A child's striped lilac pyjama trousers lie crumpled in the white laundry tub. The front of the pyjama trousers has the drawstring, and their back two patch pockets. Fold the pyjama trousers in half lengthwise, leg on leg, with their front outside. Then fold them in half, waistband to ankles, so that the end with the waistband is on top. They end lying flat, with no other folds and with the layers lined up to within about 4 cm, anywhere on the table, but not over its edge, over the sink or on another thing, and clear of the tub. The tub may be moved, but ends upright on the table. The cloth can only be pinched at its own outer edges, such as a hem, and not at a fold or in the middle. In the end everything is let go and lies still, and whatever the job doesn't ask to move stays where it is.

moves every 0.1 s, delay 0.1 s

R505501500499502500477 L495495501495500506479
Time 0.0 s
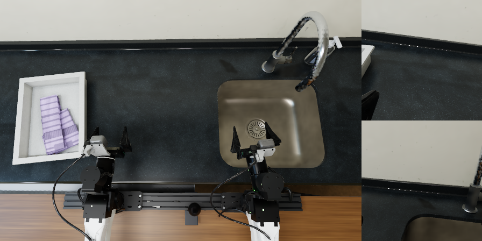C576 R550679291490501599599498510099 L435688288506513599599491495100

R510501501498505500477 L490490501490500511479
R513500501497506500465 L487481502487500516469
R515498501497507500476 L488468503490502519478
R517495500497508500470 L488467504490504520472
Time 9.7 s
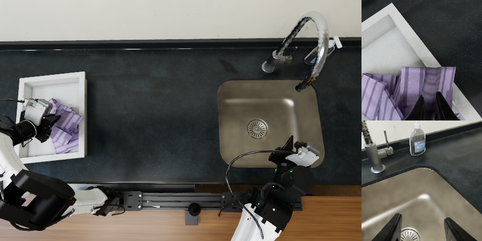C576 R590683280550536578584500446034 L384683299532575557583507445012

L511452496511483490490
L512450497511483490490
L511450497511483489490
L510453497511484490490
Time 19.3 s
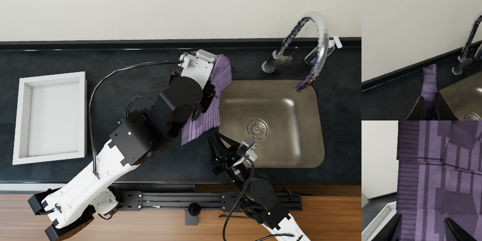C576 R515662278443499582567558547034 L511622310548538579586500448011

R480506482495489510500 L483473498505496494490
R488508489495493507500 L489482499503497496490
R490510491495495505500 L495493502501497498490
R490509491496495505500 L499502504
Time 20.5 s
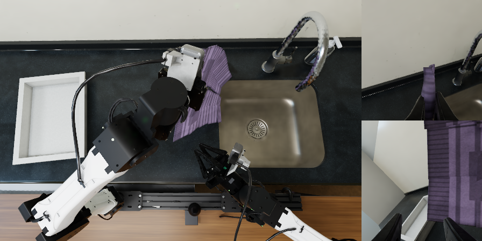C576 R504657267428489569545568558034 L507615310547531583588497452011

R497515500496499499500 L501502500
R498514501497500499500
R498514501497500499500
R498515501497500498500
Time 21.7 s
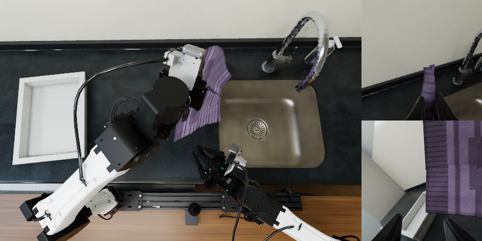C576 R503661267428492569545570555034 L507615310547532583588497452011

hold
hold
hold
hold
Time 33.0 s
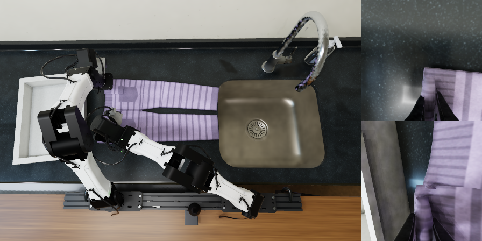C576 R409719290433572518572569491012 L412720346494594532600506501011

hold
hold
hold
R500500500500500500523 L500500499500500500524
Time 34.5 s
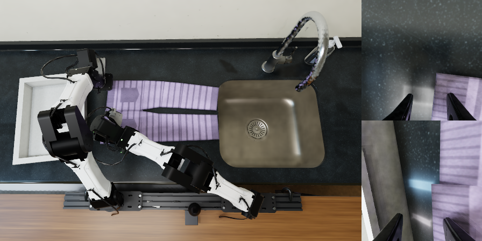C576 R410719290434573518573568490033 L412721344495595530600505501034

R512456517506496498500 L501454505502495498500
R517453530513493499500 L501454516508490497500
R519457533515491499500 L502462513508488497500
R524461538516490498500 L504467510507487496500
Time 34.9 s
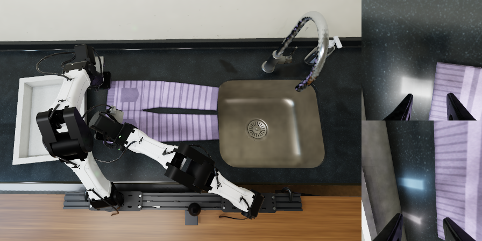C576 R415716294440578518579561495033 L413715344495596526600503506034

R526465537517489497500 L505468510507486495500
R525466533517488497500 L506469510507486495500
R527467532517487496500 L507470510507485495500
R530470531517486494500 L508471510507485494500
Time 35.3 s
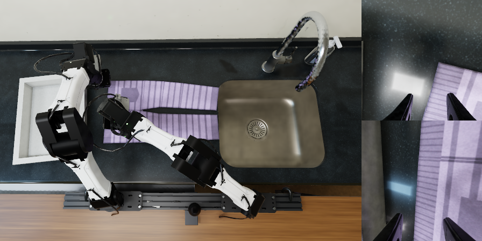C576 R424715304445580523583555509033 L413714344495597526598500519034

R531473530516486494500 L508471510507485494500
R533474530516486494500 L508472509506485494500
R535474529515485493500 L509473509506485494500
R535476525514485493500 L510474510506485494500
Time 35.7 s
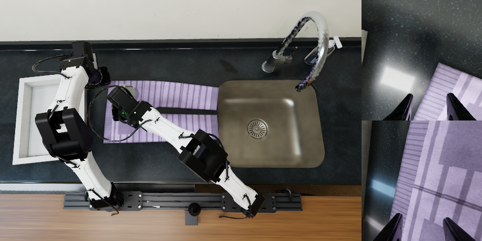C576 R434714314450582527586544524033 L413712344496596526594495533034

R536478524514485492500 L511475509506485494500
R537479522514484492500 L512476509505485494500
R537481520513484492500 L512478508505486494500
R539482520512484492500 L512479509505485494500
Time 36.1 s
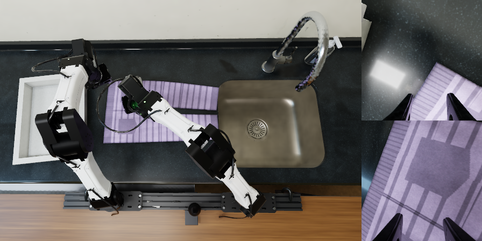C576 R446713322455584530586532539033 L415710345496596526588491547034

R541483519512483491500 L512481508504485494500
R539483516511484492500 L512481508504485494500
R539483515511483492500 L512483508504485494500
R540483514510482491500 L512486507503484494500
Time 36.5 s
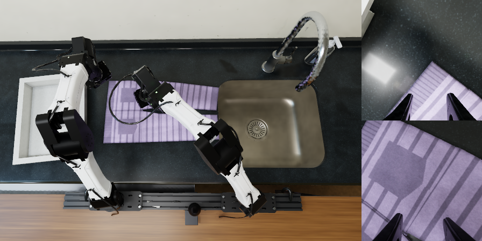C576 R459714329461587531584519552033 L417708345497596527580487559034

R539484513510483492500 L512487507503485494500
R540484513510482492500 L512488507503484494500
R542484511509481492500 L512490506502484493500
R540484509508481492500 L512491506502485494500
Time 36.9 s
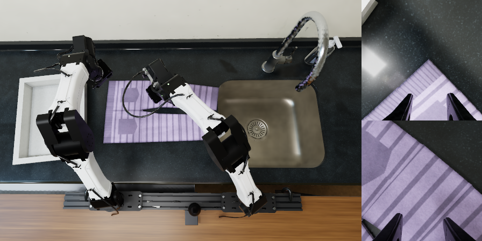C576 R473714334467589532577506564033 L418707345497596527569483570034

R541485508508481492500 L512493506502484494500
R542486506508481492500 L513495505501484493500
R539487505508481493500 L513495505501484493500
R541487504508481493500 L512495505501484494500
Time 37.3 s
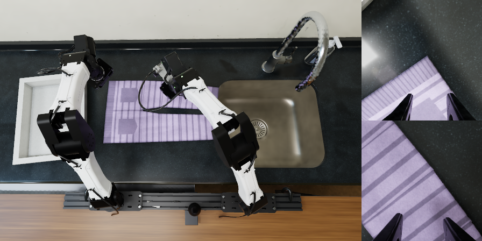C576 R487715339471590532566495575033 L420707346498596526557479580034

R542488502507480493500 L513495506501483494500
R540488500506480493500 L512495506501484494500
R540488500506479493500 L512496505500484494500
R541489498506479493500 L512497505500483494500
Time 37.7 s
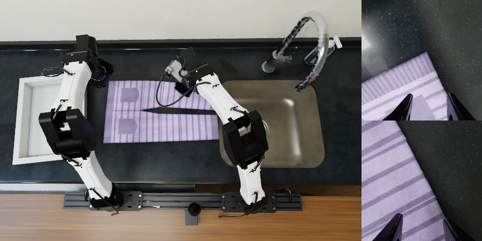C576 R501716341475592531553487584033 L422708346499597525543478587034

R539490497505480493500 L512497505501484494500
R540490496505479494500 L513497505501483494500
R539490495505479495500 L513498505500483494500
R536490493504479495500 L512499505500484494500
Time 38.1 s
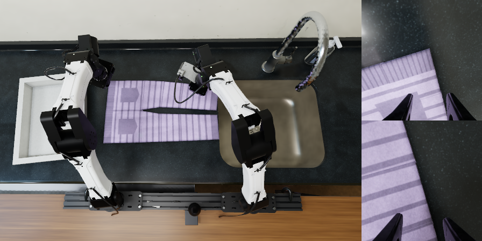C576 R515717342479593529537481591033 L423709347499597524527477593034

R524489493503484497500 L511498504500488496500
R518488493503485499500 L510496504501490496500
R516489492503487499500 L510495504501491497500
R516489491503488500500 L510495504501491497500
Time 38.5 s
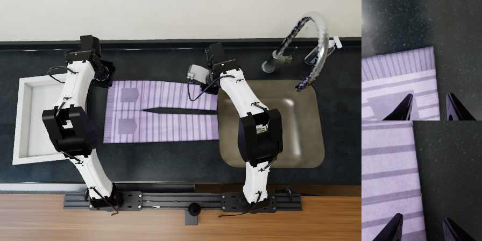C576 R523717342480594527523478595033 L424710347500597523516477596034

R517489492503490500500 L510496504501492497500
R514488493502491500500 L510496504501494497500
R511488493502492501500 L509497504501495498500
R509488493502493501500 L509497504500495498500
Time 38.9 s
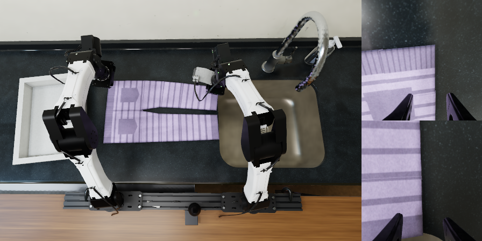C576 R528718341481595525516477596033 L425710347500597523509477597034

R509488494502494501500 L509497503500496498500
R509488493502494501500 L509497504501496498500
R508488493502495502500 L509495504501497498500
R506488493502496502500 L509495504501498499500
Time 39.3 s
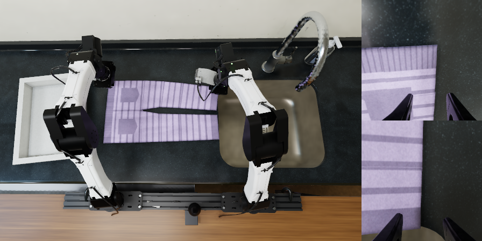C576 R531718342481595525511477597033 L425711347500597523505477597034

R504488493502497503500 L508495504
R502488493501498503500 L508495504
R501487494501498503500 L508495504
R501487495502498503500 L507495504
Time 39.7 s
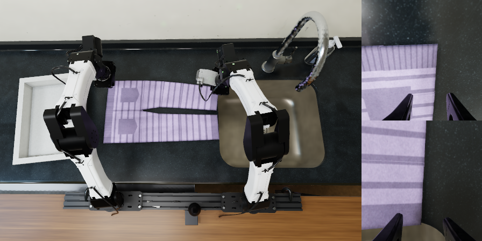C576 R532718341481595525510477597033 L426711347500597523505477597034

R501487496502498503500 L506495504
R500489496502499503500 L503496502
R499494497 L501498500
R499499498
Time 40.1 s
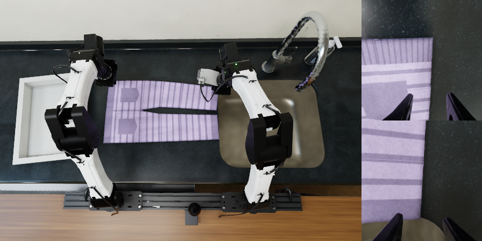C576 R532715340479594526510475596033 L427710348500597524504476597034

hold
hold
hold
hold
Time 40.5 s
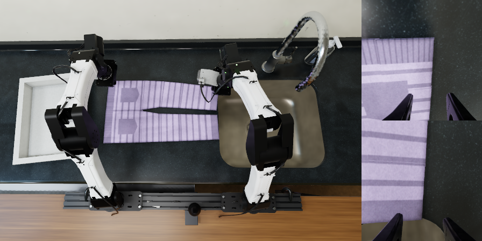C576 R532715340478594526510475596033 L427710348500597523504477597034

hold
R497511503499502500500 L499509502500498500500
R493519505499504500500 L498518504500497500500
R491526504498506499500 L498524504500496500500
R493532500496507499500 L497527501498496500500
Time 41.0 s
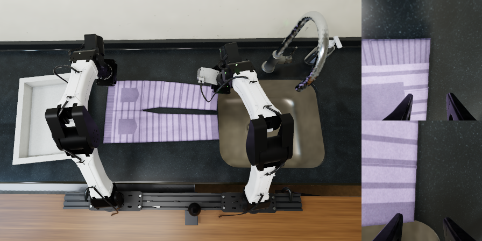C576 R531714343477592531512471595033 L427712351500597526502474597034

R494533497494506498500 L498524496497497500500
R494531496494504498500 L498522495497498500500
R495528498495503498500 L498521495498498500500
R495527497495503498500 L497521495
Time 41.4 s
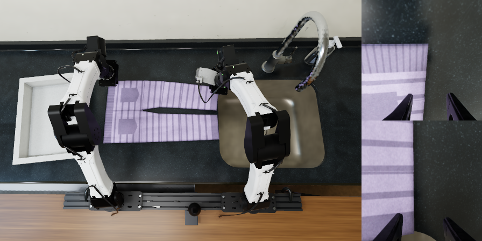C576 R530719344477592531515471595033 L427715352500596526500474596034

R495527496495503497500 L498520494497499500500
R495527496495502497500 L498520494496499500500
R496527497495502497500 L498520495497499500500
R496527497495502497500 L497519496
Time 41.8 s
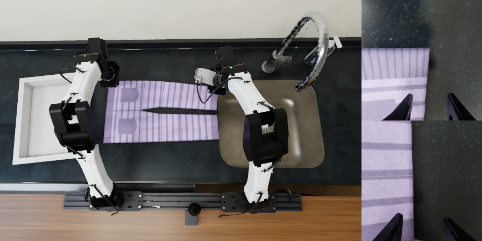C576 R529722344478592531516472595033 L427719352500597525500475597034

R497524497496502497500 L498515496
R497520497496501498500 L498513493
R497518496496501498500 L498513493
R497518495496501498500 L498512493
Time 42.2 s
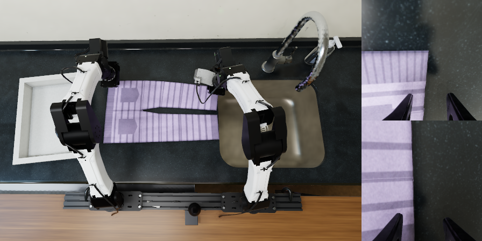C576 R529723345478593531516472595033 L427720352500597526500474597034

R497518495496501498500 L498512493
R497518495496501498500 L498512493
R498516496496501498500 L498510494
R499509498498501498500 L498506497
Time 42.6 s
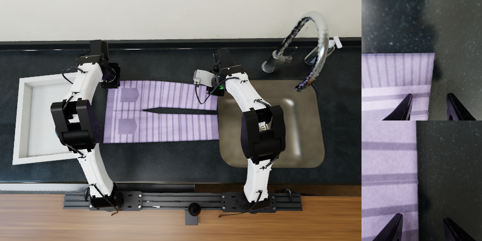C576 R528727343479594528516475595033 L427722351500597524499476597034

R500503500 L498502499
L498501499
hold
hold
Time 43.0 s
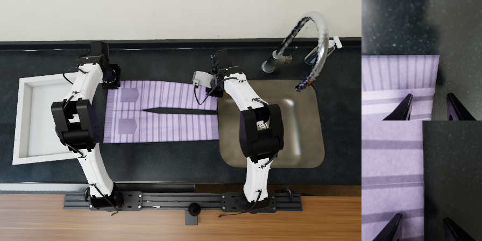C576 R528728343480594528517475595033 L427722351500597524499476597034

R500499501500500500467 L500501499500500501466
R500499500500500500467 L500501499500500501466
R500499501500500500489 L499500498499500501489
R500499501500500500489 L498498500499500501490
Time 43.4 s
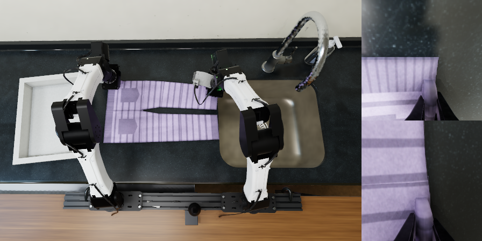C576 R528728343481594528517475595012 L427723351500597524499476597011

R500499501500500500489 L499498500500500501490
L499498502
L499498501
R500498501 L499498500
R500498501 L499498501
R499498501 L499498501
R499498502 L499498501
R500498502 L499498501
hold
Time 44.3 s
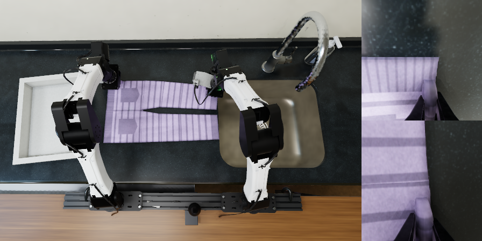C576 R528727343481594528517475595012 L427723351500597524499476597011

hold
hold
hold
hold
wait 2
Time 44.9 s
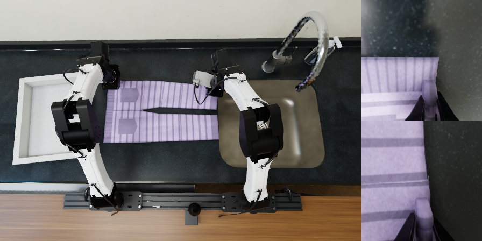C576 R528727343481594528517475595012 L427723351499597524499476597011

R499486498507496500490 L501483498507500499490
R499472495515493500490 L501468495515499499490
R500459488520489499490 L502454488520499499490
R499445485523487498490 L502441487523499499490
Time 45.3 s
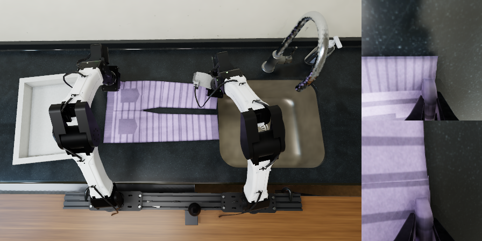C576 R528725343479591536514466593012 L427719348498594534500466594011

R498440481525490497490 L502437481525500498490
R499445473525493497490 L502440474525500498490
R501452462524496496490 L502447462523500497490
R503456457524498497490 L502451456522501496490
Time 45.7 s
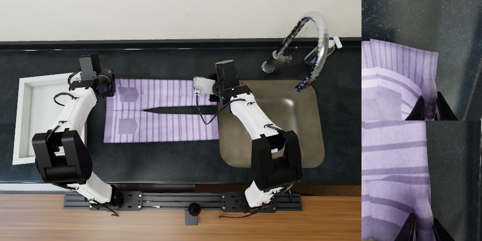C576 R527707338476577559506440580012 L427701340497581559500441581011

R504466457522499497490 L502462456518501496490
R505476459519500497490 L503472458513502496490
R506484460516501496490 L504480460510502497490
R506491470510502496490 L504486472508502497490
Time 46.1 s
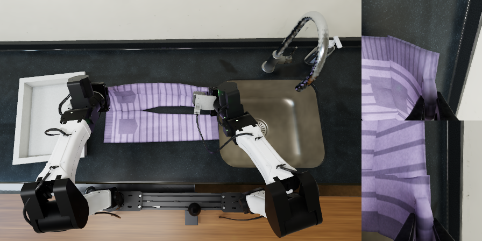C576 R526697326474561575505424564012 L426691325496571570498430571011

R506494470510502497490 L503489472507503497490
R506496468512502498490 L503494467505503497490
R507499460513502498490 L504497458504503498490
R507498470510502498490 L505496469504504499490
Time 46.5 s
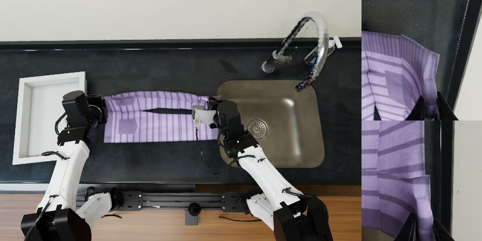C576 R525696317474552582503416554012 L426689314496568573497426568011

R508504471508502498490 L505502470503504499490
R507509469507503499490 L504510466501504498490
R507513462507502499490 L504515459500503498490
R507510472505503499490 L505509471502504498490
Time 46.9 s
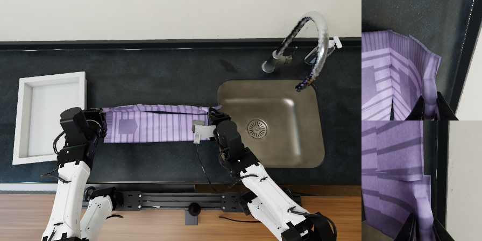C576 R525698307474546585501412548012 L425691302496567574496426567011

R509515476503504499490 L506514475502504499490
R508522476502504500490 L506523473501504499490
R508528472501504500490 L505528470501504499490
R509522478500504500490 L505520478502504498490
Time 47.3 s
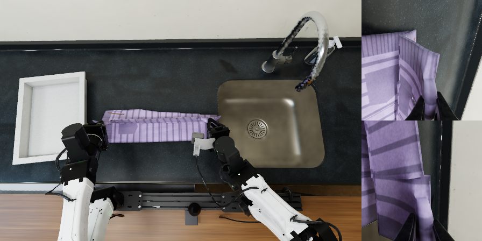C576 R525704299474544586500411546012 L425698293496567574496426567011

R509520484499504501490 L506517486502505498490
R508518489499504502490 L506517490502505498490
R507522489498503501490 L506518491502504499490
R508523489497503499490 L506515493502504499490
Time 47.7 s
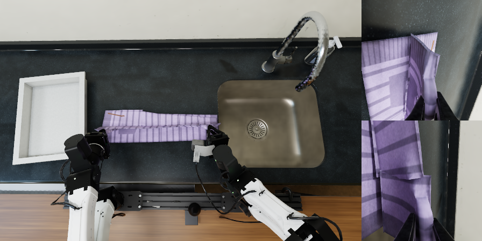C576 R525709295475545586502412547012 L425704288497568574496426567011

R508520490497503499490 L505512495502504499490
R507516491498503500490 L505510496502504499490
R507514492498503500490 L505508497502504499490
R507513492 L505507497503504499490
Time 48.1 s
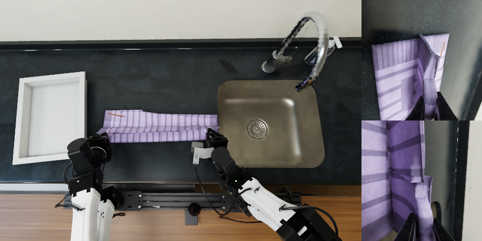C576 R525713294476547585501413549012 L426708286497568573497426568011

R507513492 L505507497503503499490
R508513491498502500490 L505508497502503498490
R508512492 L505505498502503498490
R507507494 L505503499502503498490
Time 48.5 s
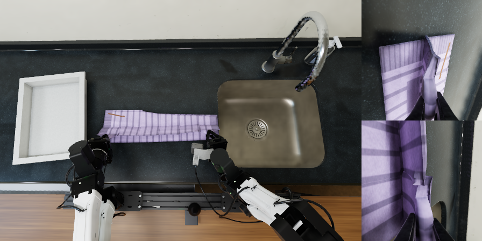C576 R525716293476548584502413550012 L426710285497567574497426567011

R507506494 L505502500502504499490
R506505495 L505501501503504499490
R506505495 L504500501503503499490
R507505494 L505501500502503498490
